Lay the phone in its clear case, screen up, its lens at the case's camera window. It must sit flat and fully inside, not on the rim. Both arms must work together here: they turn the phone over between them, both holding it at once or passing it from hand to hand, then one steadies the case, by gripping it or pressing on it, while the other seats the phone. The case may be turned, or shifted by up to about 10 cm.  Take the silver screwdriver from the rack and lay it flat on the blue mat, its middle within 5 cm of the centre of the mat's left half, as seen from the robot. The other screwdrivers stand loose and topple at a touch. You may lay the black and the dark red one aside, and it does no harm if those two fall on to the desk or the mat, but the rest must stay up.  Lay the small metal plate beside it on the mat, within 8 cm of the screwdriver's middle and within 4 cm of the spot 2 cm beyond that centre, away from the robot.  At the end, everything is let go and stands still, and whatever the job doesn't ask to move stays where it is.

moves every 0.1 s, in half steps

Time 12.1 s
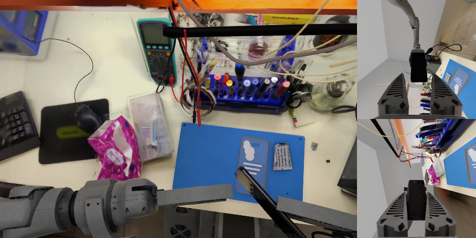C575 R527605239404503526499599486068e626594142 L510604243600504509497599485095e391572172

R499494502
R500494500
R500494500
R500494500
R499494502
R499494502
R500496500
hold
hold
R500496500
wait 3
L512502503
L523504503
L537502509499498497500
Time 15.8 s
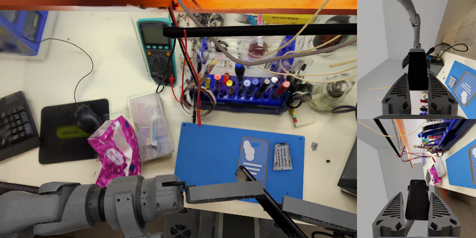C575 R527603239404501526498599487094e626594142 L522606244600503508498599484069e394576176

R503510499
R517510494 L483500500
R534508490 L467500497
R553512487503504493500 L444504495494498504490
R563520482507506488500 L429510493488498508490
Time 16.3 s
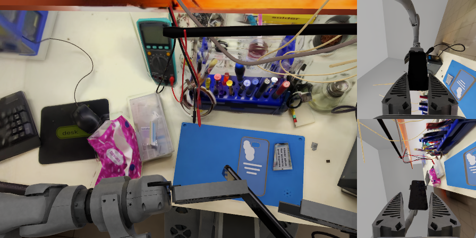C575 R534602238404503528500599490094e628590139 L514606245599505510497598481069e392571175

R546534482512510477500 L435520500476494516490
R526542485517514468500 L448528505467492523490
R511550489519516463500 L460538508464492531490
R503560488518516462500e497490421 L463536511464492531490
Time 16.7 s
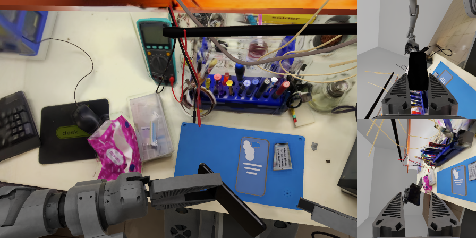C575 R540606237410519539522597505094e633582127 L505612245597522512484589458069e389556175

R499562487518516462500e475528419 L466532514464490531490e498444495
R501556487519518464500 L468530515465490529490e498466488
R499548491523518464500 L471544503458490528490
R500546494524520462500 L470544505458490530490
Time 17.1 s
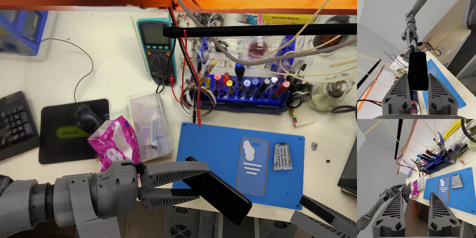C575 R540615236423534553549585516094e627587113 L498618248589545509472570435069e388549174

R503540497524520462500 L469534511458488528490
R503536497526520463500 L471530514458488528490
R504532500526520463500 L472526517460488529490e503548514
R503530499526520463500 L476514523463488526490e508556527
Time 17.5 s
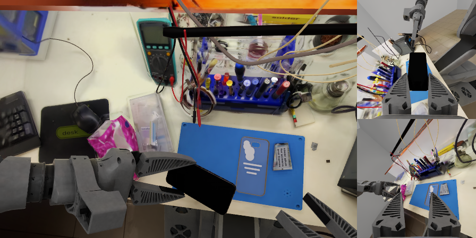C575 R540623236442542570574564523094e619591099 L490627249577564499466540415069e389552176

R504528500525518465500 L480518518462488524490
R504524500524518469500 L481514520465490522490
R504524502520516471500 L483504526473490519490
R504522502515514474500 L486502524476492516490
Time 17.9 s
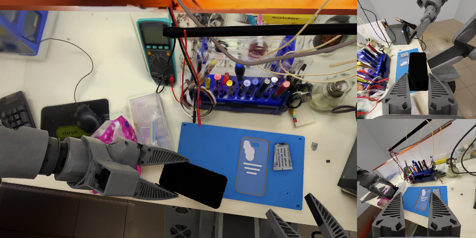C575 R540629236459542581588541523094e611594091 L487634249566574485467510406069e392557186

R499530508509516473500 L482500527483494515490
R492532514505516472500 L481490542490492513490
R485534526497518471500 L489494537497494507490
R480542533490520470500 L497502529498498504490
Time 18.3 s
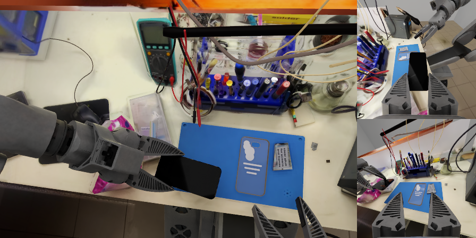C575 R536640236478551583596524512094e602603096 L483637253560577480470499405069e396550194

R476536542488520471500 L498520514
R476538544487520473500e340594580 L504518517
R475532541488518476500e311564546 L504520512
R474534528488516482500 L502522505
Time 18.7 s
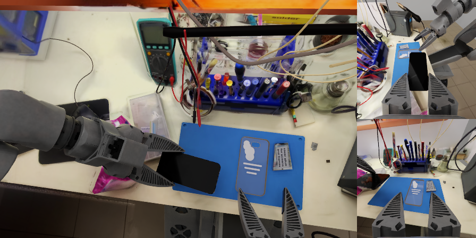C575 R531649242498561579600505498094e575619108 L484641255560577480470499405069e398551197

R476530516487512488500 L500516504
R482526512490510492500e390494510 L501514503e504490506
R491514507495506496500 L501508503e502488505
R492508499 L502490512
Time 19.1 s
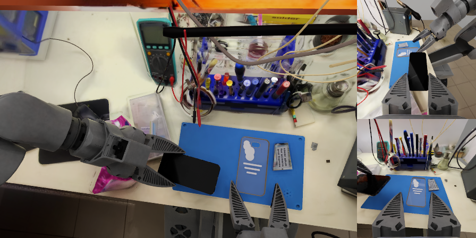C575 R528653245505565576600500493094e556619110 L484644255560578479470498405069e398550198

R502506496 L501490507
R502506496 L501496503
R503506497 L501496503
R503504497 L503496503
R503504497 L503496503
R503504497 L501496503
R503504497 L502496501
R503504497 L502496501
R503504497 L502496501
R503504497 L504496502
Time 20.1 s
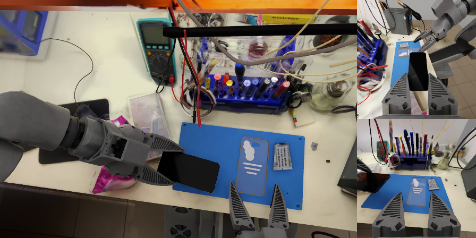C575 R528653244506565576600500493094e556619110 L483644255560578480470498405069e398550198

R501502498 L504496502
L502496501
L502496501
L502496501
L504496502
L504496502
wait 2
R503512503
R503522508
R502530512e492496493
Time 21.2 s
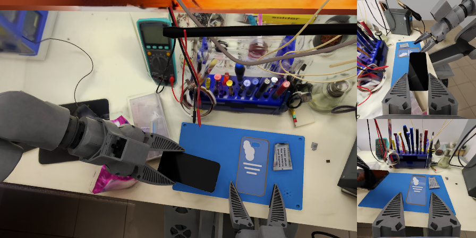C575 R529656245506565576600499493094e556619109 L484643256560578480470499405069e398550198

R503532514e485494490
R498528504
R499516502
R503506503500500500495
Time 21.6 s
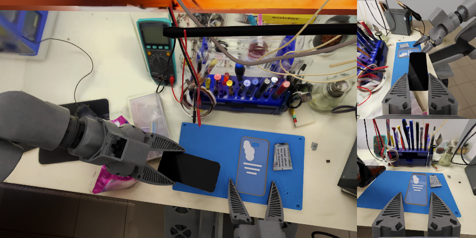C575 R528661246506565576600499493093e555618108 L484643256560577480470499405069e398550198

R503502503500500500495e487496495
R503500503500500500492e487496495
R498502499499500502492
R502500501500500500492
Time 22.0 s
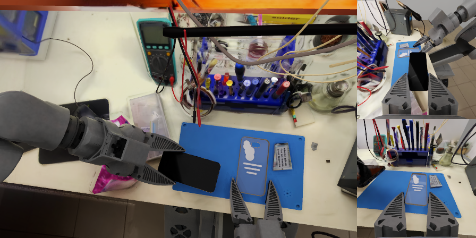C575 R528661246506565576600499493080e553618107 L484643256560577480470499405069e398550198

R502500501500500500492
R502500501500500500492
R502500501500500500492
R502500501500500500495
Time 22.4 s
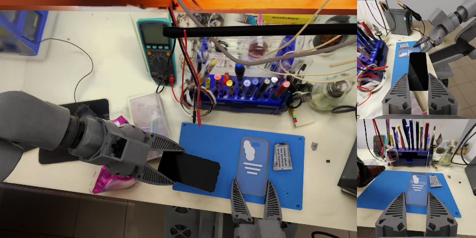C575 R529661246506565576600499493075e553618107 L484643256560577480470499405069e398550198

R502500501500500500495
R502500501500500500506
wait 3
R501492498500496500500
R503486499500492500500 L503500499
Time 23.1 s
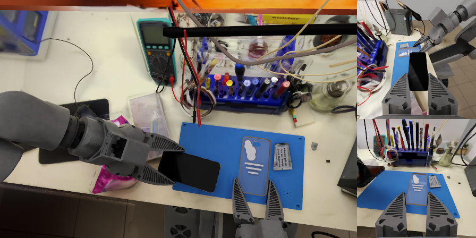C575 R529660246505565576600499494075e555618107 L484643256560577480470499405069e399550199

R504478495500480500500 L518500499503504503490
R506472491500470500500e554510505 L532500496504508506490
R513470490502458501500e596512513 L541502495503512510490
R512476487502450501500 L545504495503512510490e528488537
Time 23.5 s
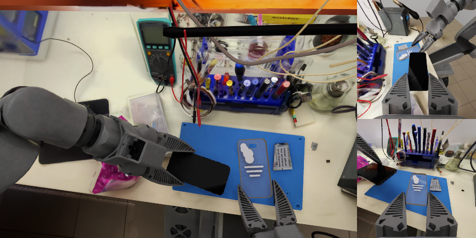C575 R531656244486565574598501517075e569619109 L490644254555580478463500407069e401550202

R517484485502448496500 L550502494504512510490e530482538
R514490486502446496500 L549490507507512509490
R518494488501446498500e688444537 L549494502506512511490
R521496491503448499500e679420538 L547502495504514512490
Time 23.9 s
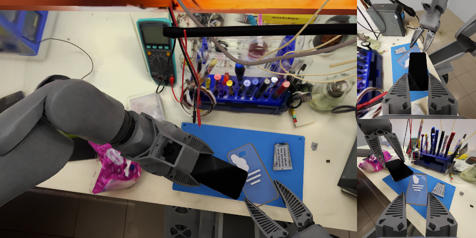C575 R533654240460565564585501552075e600613115 L500643254548585476455500411069e408548209

R525502493503448497500 L548502494504514510490e544478541
R521504491502448496500 L547502495503512510490e546472540
R523506496502450496500 L543496507505510509490
R523506503503452497500 L541504506506508507490
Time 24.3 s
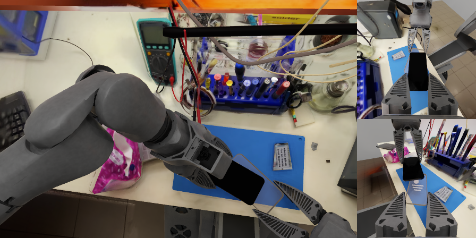C575 R536656236439565545561501579075e622598123 L510644252541588475447500415069e416545216

R517510505503462499500 L528528500502504505490
R515510510504472500500 L519542501e529494518
R508510512504482500500 L513550501e527494518
R504510510503490499500 L516538509
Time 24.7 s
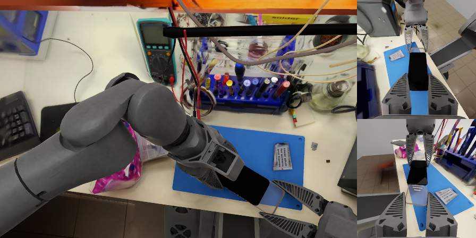C575 R538660236433566534546501589075e625595129 L514651252539588475446499416069e421545219

R501508509 L513530505
R498504506 L507530499
R497502503 L500520500e512496507
L496512500e509492506
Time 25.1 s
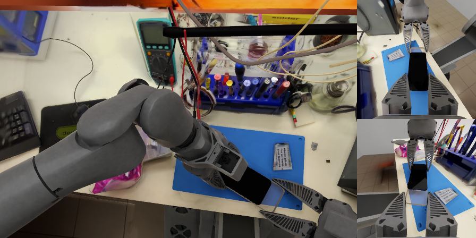C575 R538661237433566534545500589075e625595130 L516656252539588474446499416069e424546221

L497498507
L498500506
hold
hold
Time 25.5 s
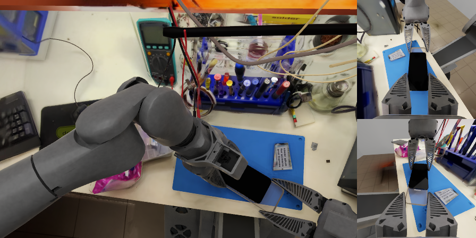C575 R538661237432566534545500590075e625595130 L516656253539589475446500416069e424545221

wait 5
L504506495501500503490
L510510491
L513514488502502505490
L513516488504502506490e518488509
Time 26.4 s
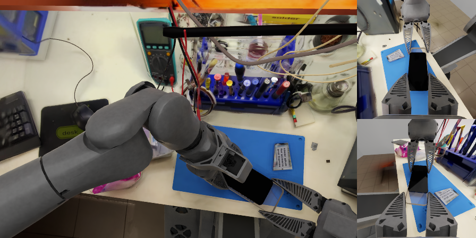C575 R538661237432566534544500590075e625595130 L517658251537590475446499416069e425545222

L517512485e516484509
L521498491
L520498489
L519502486
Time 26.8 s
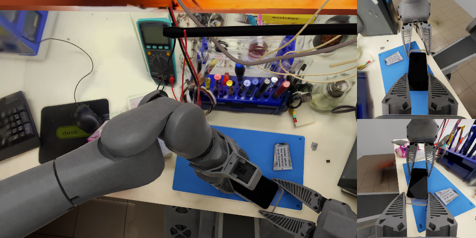C575 R538661237432565534544500590075e625595130 L521659249536590476445500416069e428544223

L519504486498498499490
L518506488497498497490
L510506491495500496490
L503506497496500494490e504500502
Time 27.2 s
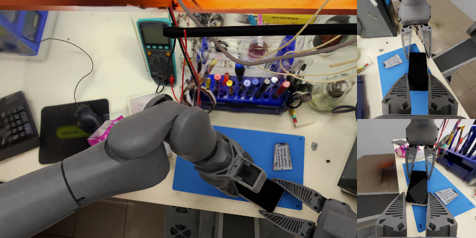C575 R538661237432566534544500590075e625595130 L524660247538589475446499416069e429545223

L501504498e502496501
hold
hold
hold
hold
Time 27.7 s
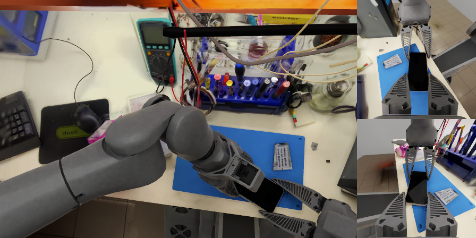C575 R538661237432565534544500590075e625595130 L524660247539588474446499416069e429544223

L500498500500500500519
L500500500500500500519
L500500500500500500518
hold
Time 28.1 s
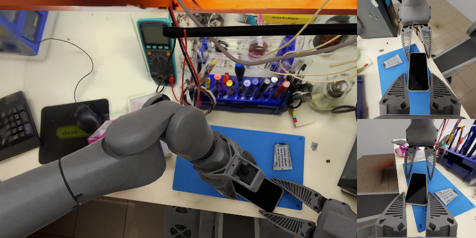C575 R538661237432565534544500590075e625595130 L524660247539588474446499416085e429544223

hold
hold
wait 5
L500496500500500500475
L500492500500500500475
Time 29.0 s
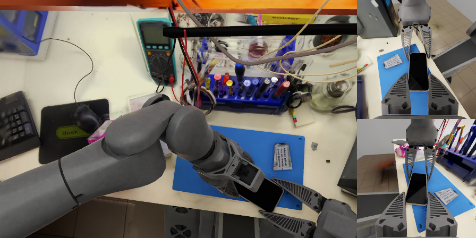C575 R538661237432565534544500590075e625595130 L524660247540588474446500416064e429544223

L500488500500500500489
L498492499
L498498499499500502487
L498502499497500501486
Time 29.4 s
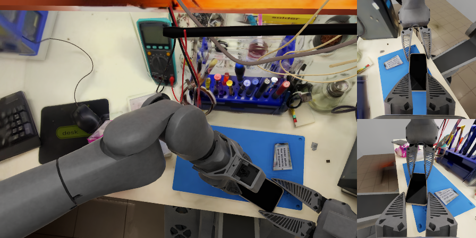C575 R538661237432565534544500590075e625595130 L524659247539588474446500416048e428544223

L500506500500500500493
L500510500e507492503
L501508498e507490503
L501500503
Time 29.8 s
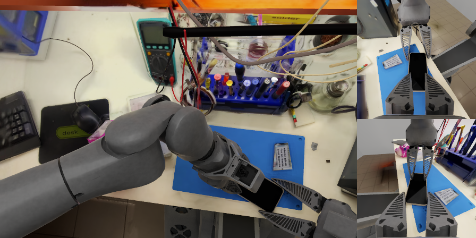C575 R538661237432565534544500590075e625595130 L524660246539588474446499416044e429543224

L500500500
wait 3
L497492501
L497486503
R499498502 L492470503
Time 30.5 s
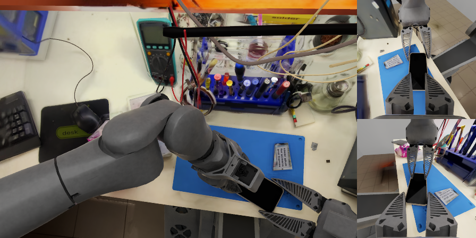C575 R538661237432565534544500590075e625595130 L523658247540588474446500416044e428542223

R499498502 L488458504
R502484501500500500516 L474452507499496497500
R502468501500500500516 L459452505497494497500
R501444507499502502511 L441458502498492495500
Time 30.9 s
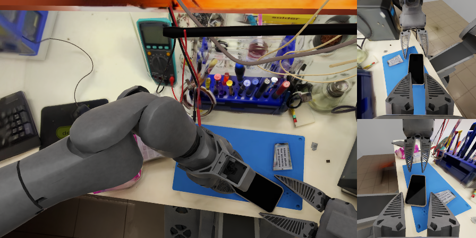C575 R538656238432565534545500589089e626594131 L517650247542587474448500415044e422538220

R502430512499504502500 L434462499497492492500
R505416535502512501492 L424468497495492491500
R508410555504518502495 L420470496495490491500
R511410574504522506492 L418470495496490490500
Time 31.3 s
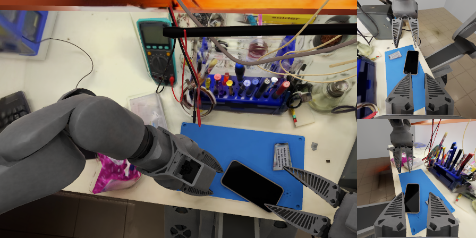C575 R539641245435564540553500585082e627593135 L503643247548584474453500412044e409536211

R516412584507524509492 L419470493496490490500
R526422595514520514495 L419472493495490491500
R536434597518514520492 L421472494495490491500
R545446602520510525492 L420472496496488490500
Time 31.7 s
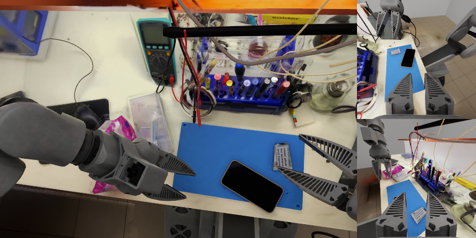C575 R545628264434553554563500578069e623597140 L488638245556579475459500409044e399535200

R549452604522508526492 L417472497496488490500
R533464595519506523492 L415472496495488491500
R516470588515506517492 L417474497495490491500
R495476576509504510492 L425476498497490492500
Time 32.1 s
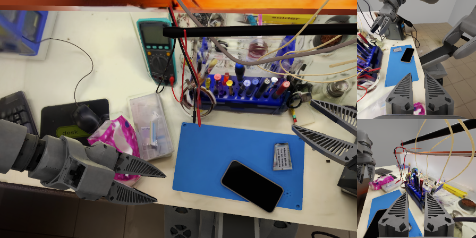C575 R551623281431538561566500575056e618602145 L472632244562575477465500406044e393535190

R482482566507502505492 L432478498497490492500
R480484548504500502492 L450482497498494495500
R486484533504500502492 L464490498499496497500
R495490517502500501492 L485482511
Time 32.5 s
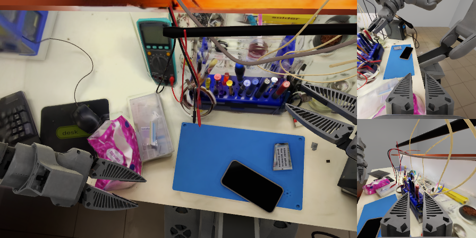C575 R548622289430536562567500574043e614603153 L464631242565572477469498405044e391534186

R498494506502500501492 L496482516
R499494502500500500492 L500492506
R499496502500500500492
R499496502
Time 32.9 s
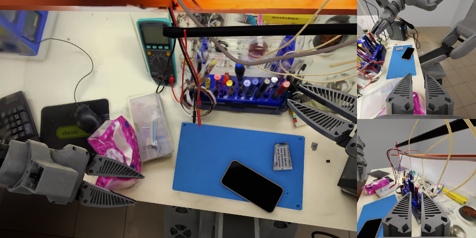C575 R548622290431536562567500574030e614603153 L463629244566572479470499405044e391533186

hold
hold
hold
R495498507
R489498511
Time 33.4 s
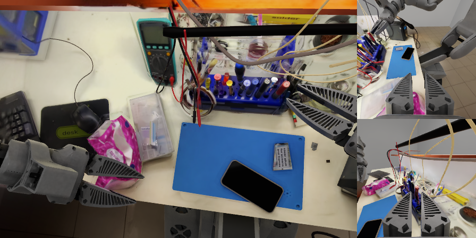C575 R546622290430536562567500575030e613603154 L463629244566572478469499405044e391533186

R484500519
R481498525
R485496522
R488496519
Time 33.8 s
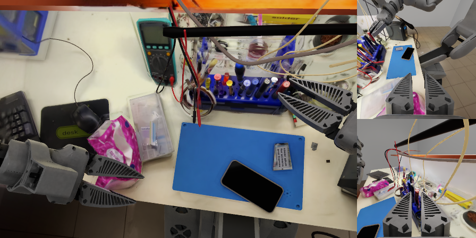C575 R543622294430536562566500575030e611604158 L463629244566572478469499405044e391533186

R492500514
R494498510
R497500507500500500495
R500500504500500500495
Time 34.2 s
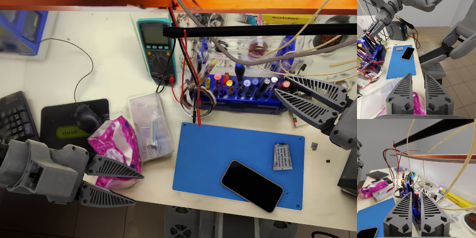C575 R542622296430536562567500575026e610604160 L463629244566572478469499405044e391533186

R502500501500500500494
R500498500500500500494
R500498500500500500494
R500500500500500500494
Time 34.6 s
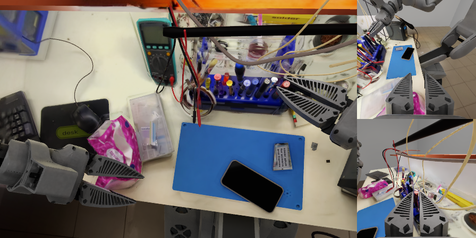C575 R542622296430536562567500575017e610604160 L463629244566572478469499405044e391533186

R500498500502500501494
R500498500502500501494
R501500498500500500495
R503502499500500500495
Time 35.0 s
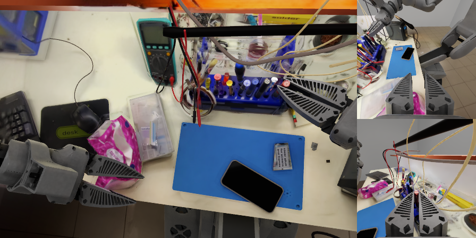C575 R541621296430535562567500575013e610604160 L463629244566572478469499405044e391533186

R503502499500500500495
R501502498500500500507
R501500498
hold
